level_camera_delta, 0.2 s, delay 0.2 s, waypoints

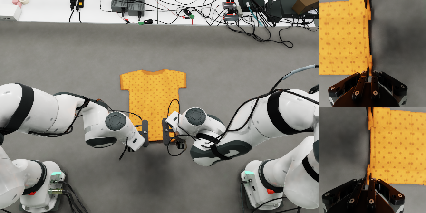R 114 981 228, -9 100 0, -7 0 100, 11. L -103 983 214, 9 100 1, 6 0 -100, 12. Camera 1023, 3 92 39, 100 -3 0

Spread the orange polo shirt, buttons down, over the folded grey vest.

R500500500500500500537 L501500500500500500537
